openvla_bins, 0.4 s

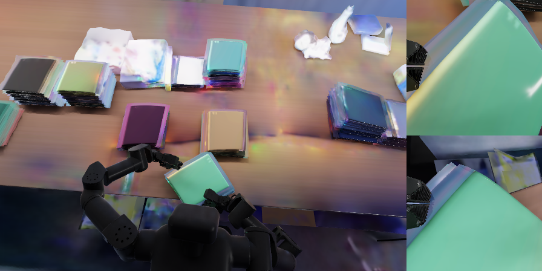R 1 408 1248, -59 27 76, 36 -76 55, 0. L -138 200 1346, 57 40 72, -29 92 -28, 0. Camera 1331, 1 -45 -89

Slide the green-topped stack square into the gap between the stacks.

124 124 130 135 132 128 0 87 152 115 130 106 84 0
